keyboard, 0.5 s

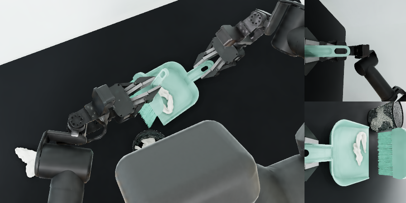R 143 1092 405, -66 63 -41, -53 0 85, 30. L 0 968 316, 83 17 52, 53 2 -85, 19. Camera 1128, 0 96 27, 100 0 0

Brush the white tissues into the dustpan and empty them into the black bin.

R> x30 L> d3 r2 w1 q1 l1 x19
